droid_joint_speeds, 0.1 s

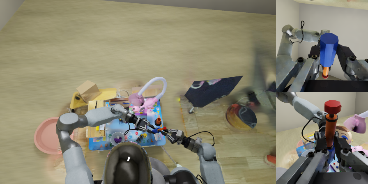R joints -106 55 61 123 47 -3 -62, 295 -172 289, 51 86 -3, 85 -51 -12, 14. L joints -20 -65 88 -81 97 25 -61, 298 -150 225, -53 -84 -5, 84 -53 -13, 28. Camera 42 -32 1288, 47 -2 -88, -7 -100 -1

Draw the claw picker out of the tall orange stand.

[-0.03, 0.01, 0.07, 0.03, 0.05, -0.04, -0.01, 1.00, 0.05, 0.03, 0.00, 0.04, 0.01, 0.04, -0.04, 1.00]
